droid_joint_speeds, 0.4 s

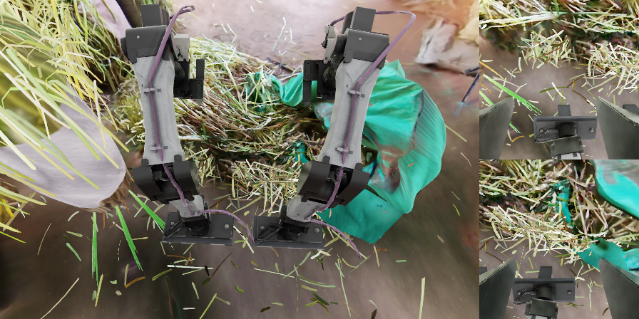R joints -12 86 111 -87 -5 -11, 279 -197 434, 47 -1 -88, 0 -100 1, 87. L joints 11 85 109 -88 6 9, 269 184 434, 46 -2 -89, 1 -100 3, 87. Camera -193 10 959, 48 2 -88, 4 -100 0

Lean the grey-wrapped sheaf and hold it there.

[0.12, -0.08, -0.11, 0.09, -0.10, 0.03, 0.00, 0.14, -0.11, -0.17, 0.04, 0.08, 0.12, 0.59]
